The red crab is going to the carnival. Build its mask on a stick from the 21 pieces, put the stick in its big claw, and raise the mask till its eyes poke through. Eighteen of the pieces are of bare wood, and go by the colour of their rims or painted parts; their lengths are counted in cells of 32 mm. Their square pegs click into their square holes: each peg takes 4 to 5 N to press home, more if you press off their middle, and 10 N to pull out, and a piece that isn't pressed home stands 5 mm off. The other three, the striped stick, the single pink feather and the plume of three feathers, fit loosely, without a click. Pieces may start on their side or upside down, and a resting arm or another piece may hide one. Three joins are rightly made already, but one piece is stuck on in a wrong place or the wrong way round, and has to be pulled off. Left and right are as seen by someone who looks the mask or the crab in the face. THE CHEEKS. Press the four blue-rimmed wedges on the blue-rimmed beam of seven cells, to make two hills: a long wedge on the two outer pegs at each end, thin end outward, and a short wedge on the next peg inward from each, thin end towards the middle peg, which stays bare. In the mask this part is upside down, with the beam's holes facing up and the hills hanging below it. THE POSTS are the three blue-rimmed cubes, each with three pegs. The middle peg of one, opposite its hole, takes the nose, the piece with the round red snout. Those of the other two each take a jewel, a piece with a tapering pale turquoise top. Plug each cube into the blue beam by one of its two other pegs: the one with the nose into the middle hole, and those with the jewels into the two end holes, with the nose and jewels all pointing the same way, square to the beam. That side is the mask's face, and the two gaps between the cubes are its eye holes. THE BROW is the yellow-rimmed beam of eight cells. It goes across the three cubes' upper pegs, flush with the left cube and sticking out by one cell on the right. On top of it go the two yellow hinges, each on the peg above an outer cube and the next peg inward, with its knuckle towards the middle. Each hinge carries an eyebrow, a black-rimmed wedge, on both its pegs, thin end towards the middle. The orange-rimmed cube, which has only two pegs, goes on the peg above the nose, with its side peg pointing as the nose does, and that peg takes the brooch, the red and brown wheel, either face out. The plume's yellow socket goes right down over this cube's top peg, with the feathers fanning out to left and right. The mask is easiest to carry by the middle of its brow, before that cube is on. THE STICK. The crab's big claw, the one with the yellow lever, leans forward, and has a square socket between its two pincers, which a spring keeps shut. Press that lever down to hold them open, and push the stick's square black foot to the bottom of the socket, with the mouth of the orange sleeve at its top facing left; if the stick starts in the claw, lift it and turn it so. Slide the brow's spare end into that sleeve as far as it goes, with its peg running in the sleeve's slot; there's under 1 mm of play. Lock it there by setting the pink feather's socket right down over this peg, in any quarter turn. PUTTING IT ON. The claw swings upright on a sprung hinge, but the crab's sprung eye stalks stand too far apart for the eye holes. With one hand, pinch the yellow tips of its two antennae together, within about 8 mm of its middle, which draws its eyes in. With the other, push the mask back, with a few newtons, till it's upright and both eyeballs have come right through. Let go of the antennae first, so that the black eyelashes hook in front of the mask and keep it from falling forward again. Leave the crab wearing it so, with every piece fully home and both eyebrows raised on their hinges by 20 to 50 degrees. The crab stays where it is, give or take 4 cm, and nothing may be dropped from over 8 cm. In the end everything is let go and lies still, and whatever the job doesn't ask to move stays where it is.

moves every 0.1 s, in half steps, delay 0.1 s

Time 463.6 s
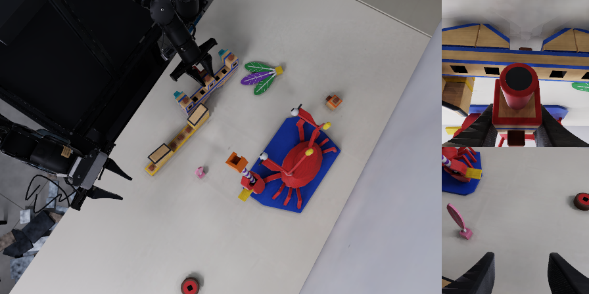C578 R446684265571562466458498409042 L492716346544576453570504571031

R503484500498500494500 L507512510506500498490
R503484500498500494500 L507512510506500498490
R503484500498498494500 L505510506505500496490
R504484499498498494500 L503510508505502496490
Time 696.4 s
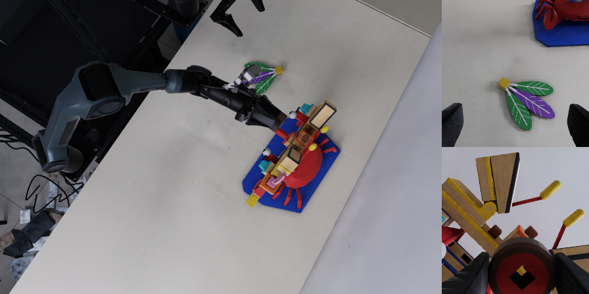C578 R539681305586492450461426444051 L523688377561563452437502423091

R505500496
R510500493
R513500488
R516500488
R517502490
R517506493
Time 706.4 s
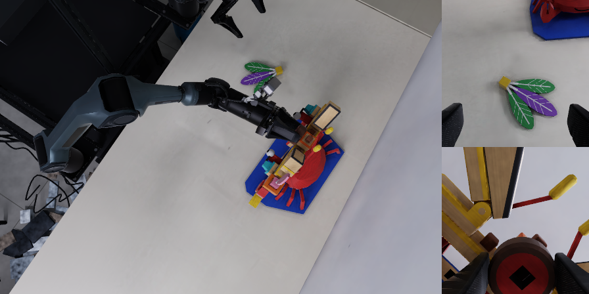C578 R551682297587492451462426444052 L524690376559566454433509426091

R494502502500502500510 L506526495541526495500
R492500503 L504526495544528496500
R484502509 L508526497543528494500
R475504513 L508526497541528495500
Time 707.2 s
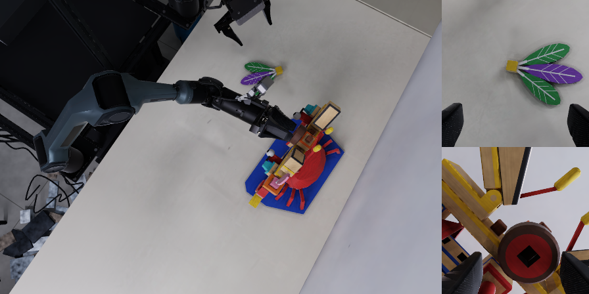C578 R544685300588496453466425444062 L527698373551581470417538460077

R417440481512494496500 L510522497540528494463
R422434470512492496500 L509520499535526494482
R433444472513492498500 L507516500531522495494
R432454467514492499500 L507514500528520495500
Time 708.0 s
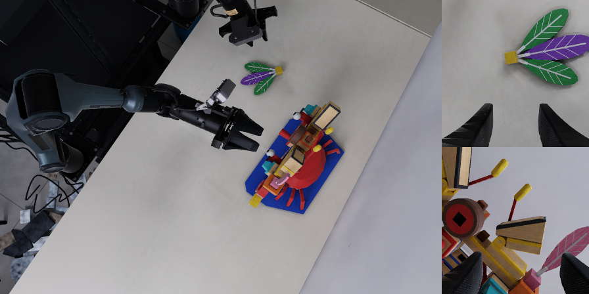C578 R522670290592504461474433430062 L530704371549586485413550497040

R430472474523488498500 L508514501529520496500
R428476475529486499500 L508516501531522495500
R421478476533484501500 L509518499535524494500
R438484483527486500500 L506514501528520495500
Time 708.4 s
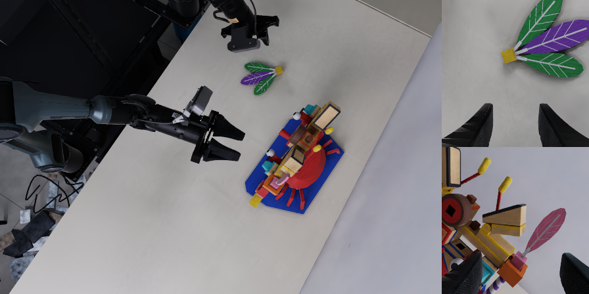C578 R510666285595510470480444419062 L532707370550586492415550515040

R435490485531488502500 L507514500530522493500
R427494484535486504500 L510516500533524494500
R440496489528490505500 L508512501526518496500
R436502489527494507500 L507512503528518495500
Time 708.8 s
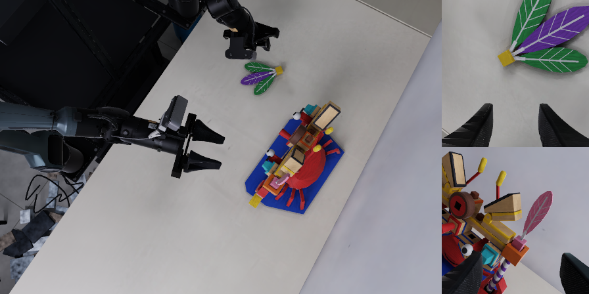C578 R500664282596517479488459410062 L533710369551586498419549532040

R427508488529496509500 L507512500531520495500
R432510487527498507500 L506512501528520495500
R431516486527500510500 L508512501528520495500
R424522483527504513500 L508512501528520495500
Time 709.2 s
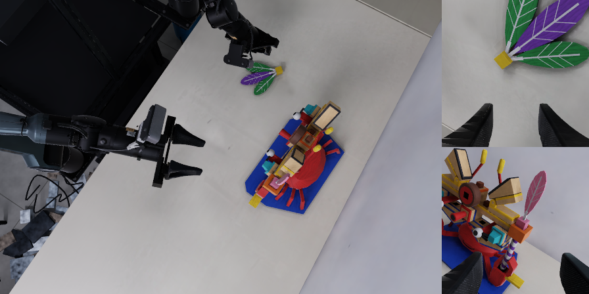C578 R490665279595526483491471405062 L534712368553585504424545546040

R424524483527504513500 L508510501528520495500
R422528484526508516500 L507510500530522493500
R422532480524512517500 L507510500530522493500
R423534482523514515500 L509510499530520493500
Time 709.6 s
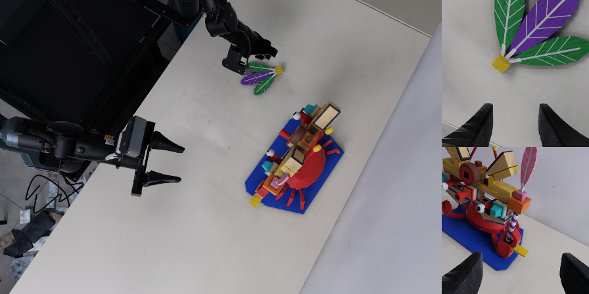C578 R477669275592537484490483402062 L535715367555583509431539561040

R423538482522520516500 L508510497530522493500
R422540480520522518500 L508510497530522493500
R426538479519524516500 L508508497529522492500
R426538479516524516500 L509508496530522491500
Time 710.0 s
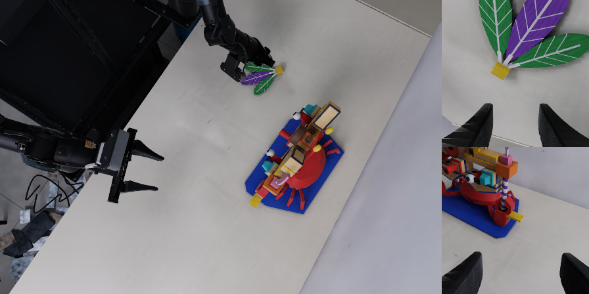C578 R465674271585548478480491402062 L536718365558580513440532573040

R425540478515526514500 L509508496530524491500
R433536482514522512500 L509506496529522492500
R440534484514522509500 L508508494531524492500
R447528489510520507500 L509508491533524491500
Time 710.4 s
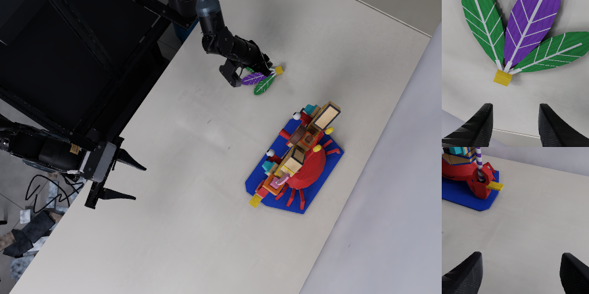C578 R454679267577557471468494405062 L537720364562577516448524582040

R459522495510516503500 L508506494529520492500
R472516495507510503500 L509506491529522492500
R482512498504506499500 L510510490532526489500
R492506503 L508504494526520491500
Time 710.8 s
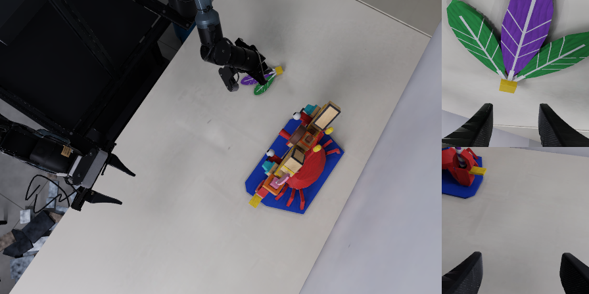C578 R447682264572561465459496409062 L537723361566573519460513591040

R499504508 L512504499519514492500
R501502509 L516502501514510492500
R501502509 L517504503514510492500
R503502508 L514504502513508493500
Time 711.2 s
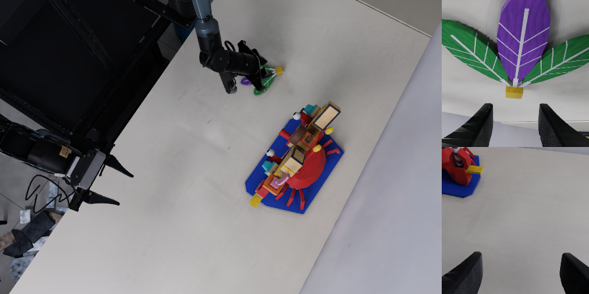C578 R446682264571561465458497409062 L539726360569570520468505595040

R503502508 L515504504508506494500
R503502508 L516504506506504495500
R503502508 L516504506505502496500
R503502508 L513502508
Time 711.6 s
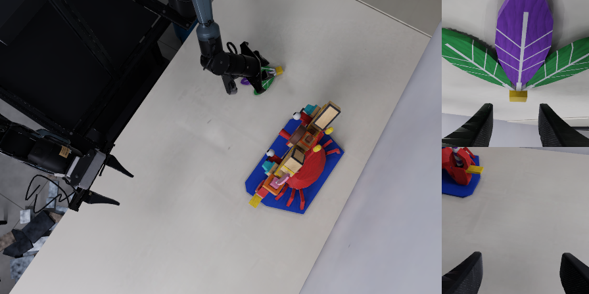C578 R446682264571561465458497409062 L540728360570568520472502596040

R503502508 L510498507
R503502508 L506496505
R503502508 L506496505
R503502508 L505496504
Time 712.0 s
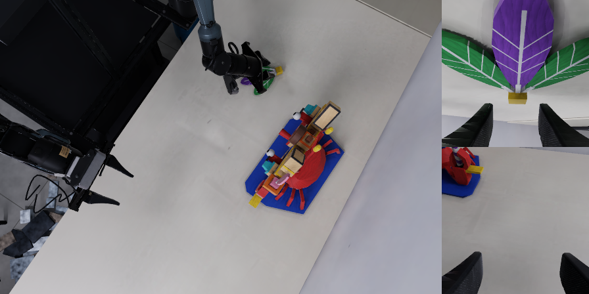C578 R446682264571561465458497409062 L541728360570568520471501596040

R503502508 L505496504
R503500508 L504494505
R504498505 L505494504
R504496502 L505494504
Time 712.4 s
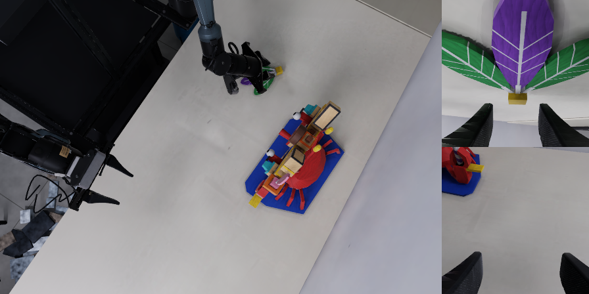C578 R446683264571561465458497409062 L541728360570568520472501596040

R504496502 L505494504
R504496502 L505494504
R504496502 L504494505
R504496502 L504494505
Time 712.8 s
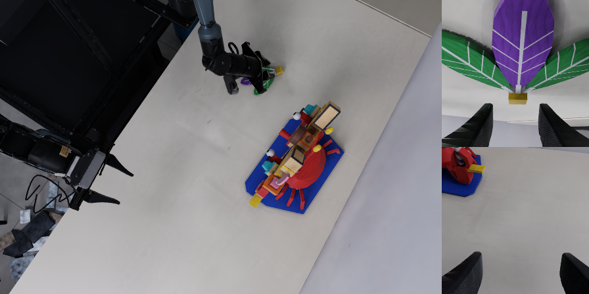C578 R446683265572561466458498409062 L541728360570568520472501596040

R503496500 L504496505
R503496500 L504496505
R503496500 L504496505
R503496500 L502496506
R503496500 L502496506
R503496500 L509502509
R503496500 L515508511
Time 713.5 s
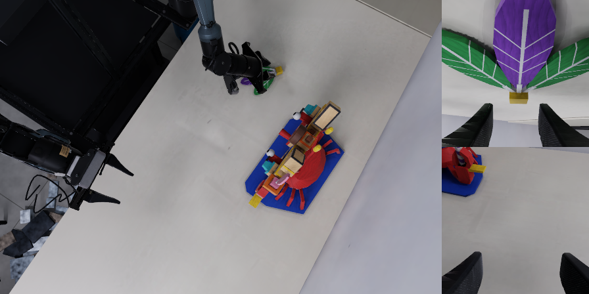C578 R446683265572561466459498409062 L541728360571568520472502596040

R503496500 L522514514502498496500
R503496500 L522518514
R503496500 L522518514503498498500
R503496500 L515514511
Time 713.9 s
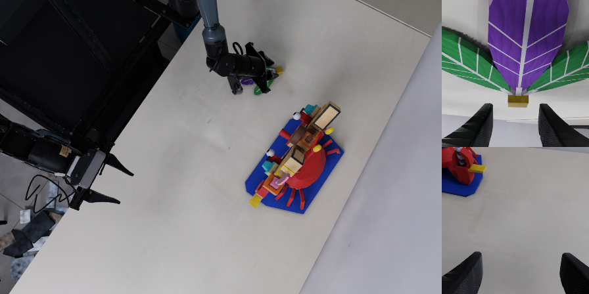C578 R446683265572561466459498409062 L545731362571567521471502596040

R503496500 L513512511
R503496500 L512510506
R503496500 L513510505
R503496500 L513510505
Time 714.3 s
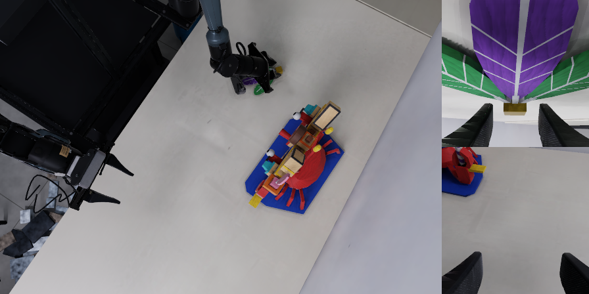C578 R446683265572561466459498409062 L547732363571567522470500595040

R503496500 L511508502
R503496500 L510506500
R503496500 L507504500
R503496500 L504502499
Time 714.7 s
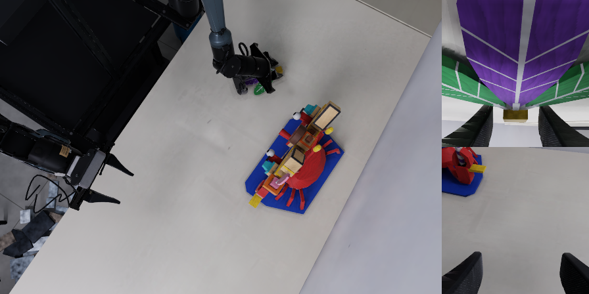C578 R446683265572561466459498409062 L549734363571567522470500596040

R503496500 L503500500500500497460
R503496500 L501498502500500497460
R503496500 L501500502499500498475
R503496500 L498502501500500500481
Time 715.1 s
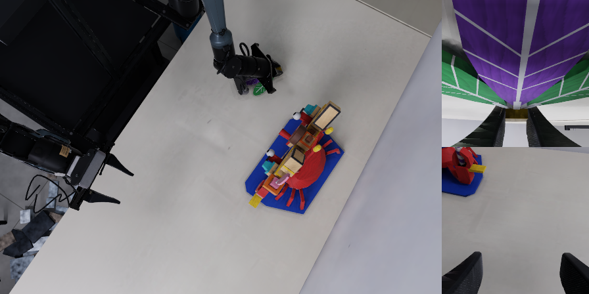C578 R446683265572561466459498409062 L549734363572566522470501596020

R503496500 L498502501500500500481
R503496500 L498502501500500500481
R503496500
R503496500
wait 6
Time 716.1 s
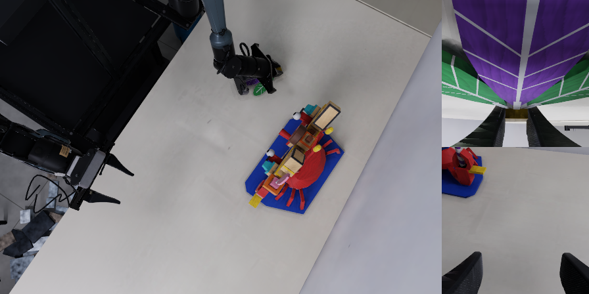C578 R447683265572560466459498409062 L549734363572566522470501595020

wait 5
L500500503
L500498503
L498488501
L498478501
L498460504498498501490
L496440505496496498490
L496430508488490497490
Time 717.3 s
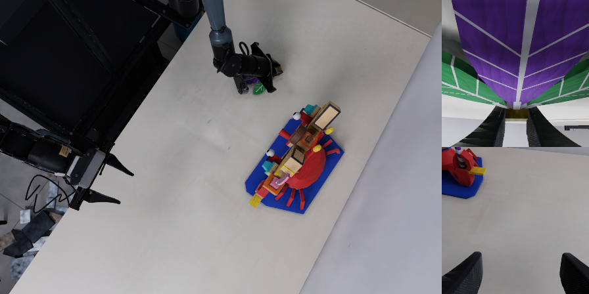C578 R447682265572560466459498409062 L549731363571567521470502595020

L495428513481482494490
L495432513475476493490
L495438511470472492490
L500446500465468493490
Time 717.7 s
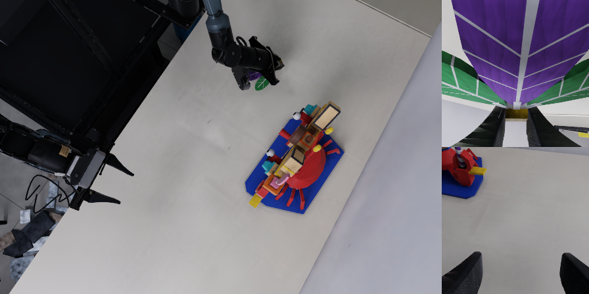C578 R447682265572560466459498409062 L548722364571568520463512592020

L503448490463466492490
L506448481460464492490
L508448477460464492490
L510448473460464492490
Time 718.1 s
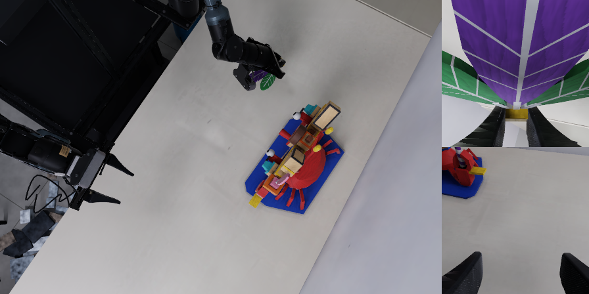C578 R447682265572560466459498409062 L548717362570569519448530580020

L511448470459466495490
L509448469459466495490
L509448469458466496490
L508448467458466496490
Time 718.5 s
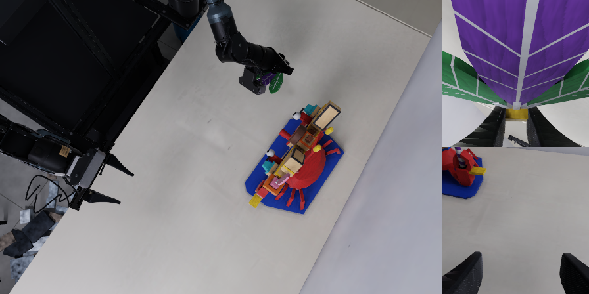C578 R447682265572560466459498409062 L549711356568572516435548560020

L507448465456466497490
L506446464457466499490
L506446464457468499490
L506444464457468499490
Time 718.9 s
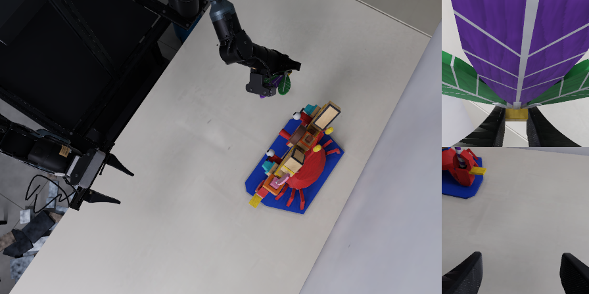C578 R447682265572560466459498409062 L550706350566574513428558539020

L505444462456468500490
L504444460457468502490
L504444460455468503490
L502444459456470504490
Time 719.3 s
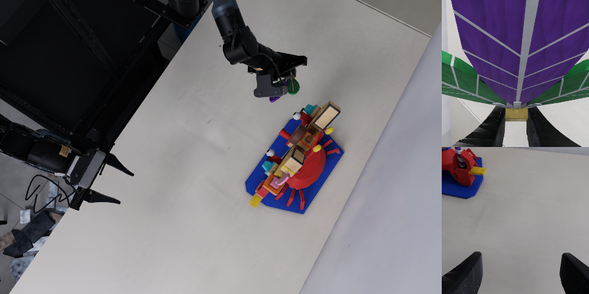C578 R447682265572560466459498409062 L551699344564576507424563513020

L501446460456470504490
L500444458457470506490
L500446458457470506490
L500444456457472509490
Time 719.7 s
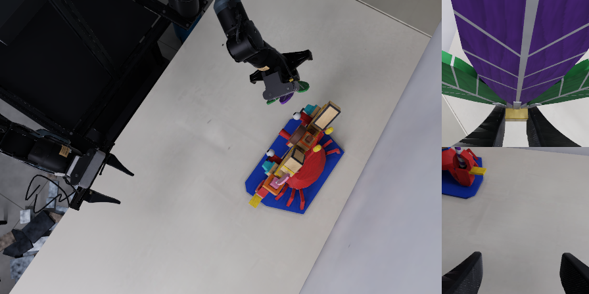C578 R447682265572560466459498409062 L551692337562578499422561486020

L500442456457472509490
L497440455455474510490
L496440454455474510490
L497438451454474511490
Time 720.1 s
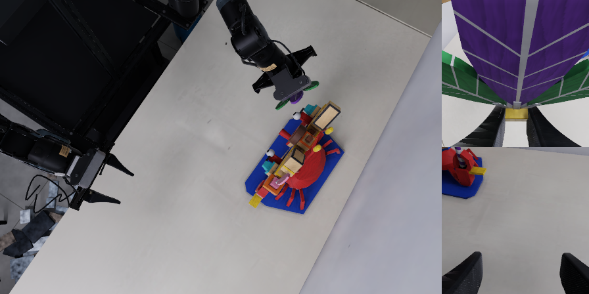C578 R447682265572560466459498409062 L551685330559580492424552462020

L497436451454476511490
L495434449455476513490
L495432449455478513490
L496430444455478513490
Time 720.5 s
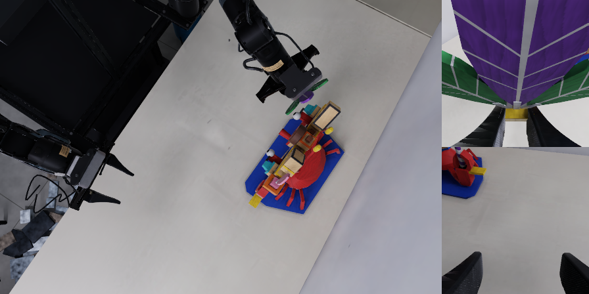C578 R447682265572560466459498409062 L551676320556581480429534439020

L498430442453480514490
L501434436453482514490
L503440436458484513490
L503452449467488509490
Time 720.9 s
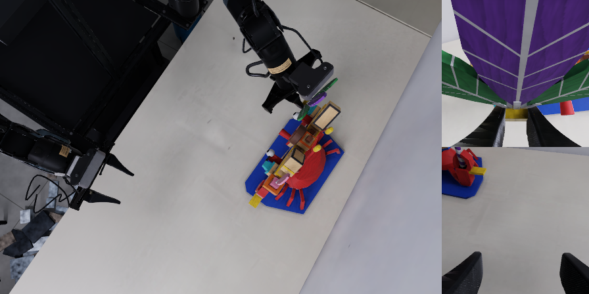C578 R447682265572560466459498409062 L551669311553579469434515427020

L503462456473492507490
L502468459476494505490
L502470462479496505490
L501472470482498503490
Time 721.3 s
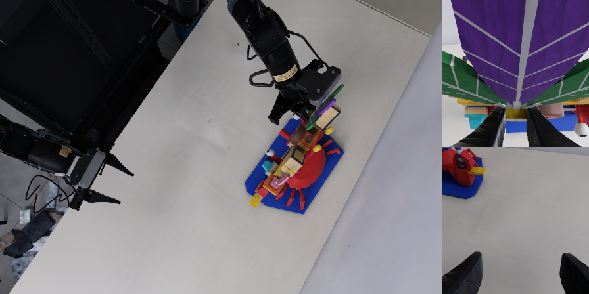C578 R447682265572560466459498409062 L553667303552577462438503422020

L498478477486498501490
L497482482488500501490
L496484481487500499490
L497480482489502498490
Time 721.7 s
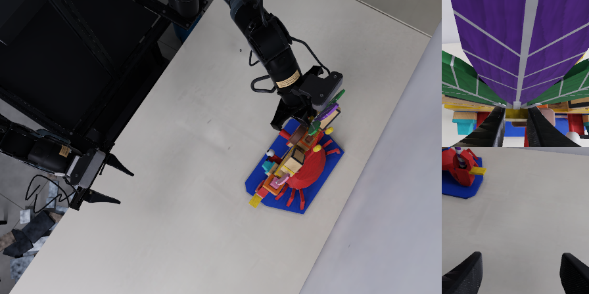C578 R447682265572560466459498409062 L553668301551577461440499420020

L494482482489502498490
L492488486490502497490
L492486486490502497490
L492480489492504496490
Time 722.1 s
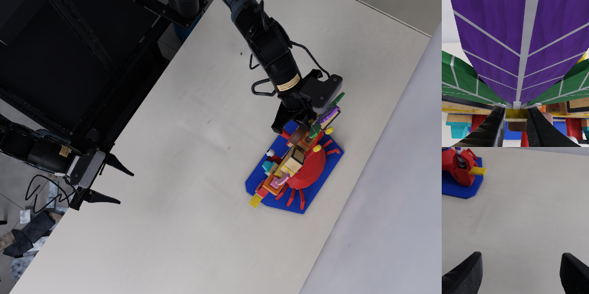C578 R447682265572560466459498409062 L553671299550577461441497419020

L493470490492504496490
L494470492492504496490
L494470492492504496490
L494470492492504496490
L494468492492504496490
L494468492492504496490
L494470492494504495490
L494472492494504495490
L495472494492504496490
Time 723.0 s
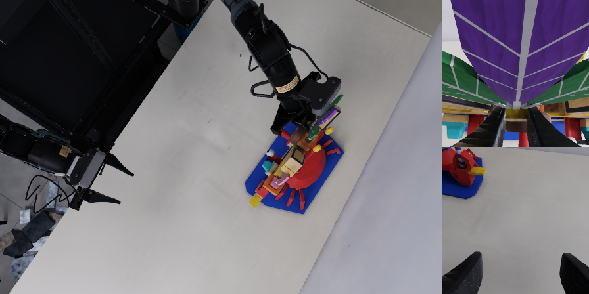C578 R447682265572560466459498409062 L553671299550577460441497419020

L496472495494504495490
L496474495494504495490
L495474496495502496490
L496474498495502496490
